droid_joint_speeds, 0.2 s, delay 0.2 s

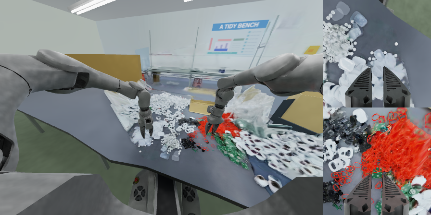R joints 21 -27 -152 -48 134 -64 7, 310 -359 22, 1 0 -100, 7 -100 0, 41. L joints -18 31 127 -84 -5 -20 -60, 264 135 23, 0 0 -100, -38 93 0, 43. Base. Camera -239 28 561, 87 0 -50, 1 -100 1

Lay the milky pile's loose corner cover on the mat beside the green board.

[-0.01, 0.01, 0.00, 0.01, 0.00, 0.00, 0.00, 0.64, 0.00, 0.00, 0.00, 0.00, 0.00, 0.00, 0.00, 0.63, 0.000, 0.000, 0.00]
